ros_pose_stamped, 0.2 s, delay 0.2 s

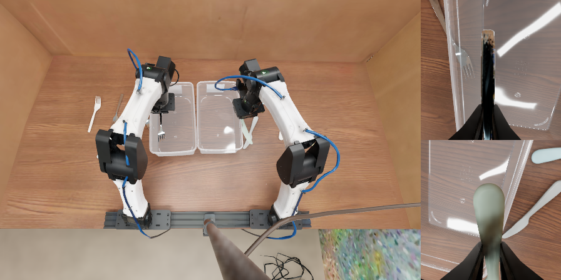R 375 -113 158, 0 12 -99, 26 -96 -12, 16. L 398 198 141, 6 15 -99, 10 -98 -14, 9. Camera 26 37 899, 32 -4 -95, 0 -100 4
right_pose: {position: {x: 0.3753, y: -0.1133, z: 0.1579}, orientation: {x: -0.990, y: -0.131, z: -0.006, w: 0.060}}
right_gripper: {position: 0.0164}
left_pose: {position: {x: 0.3983, y: 0.1982, z: 0.1414}, orientation: {x: -0.996, y: -0.046, z: -0.034, w: 0.074}}
left_gripper: {position: 0.0089}

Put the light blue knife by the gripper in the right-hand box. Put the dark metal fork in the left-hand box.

right_pose: {position: {x: 0.3952, y: -0.0558, z: 0.1414}, orientation: {x: -0.993, y: -0.083, z: 0.009, w: 0.084}}
right_gripper: {position: 0.0000}
left_pose: {position: {x: 0.4108, y: 0.1835, z: 0.1106}, orientation: {x: -0.992, y: -0.061, z: -0.050, w: 0.101}}
left_gripper: {position: 0.0000}
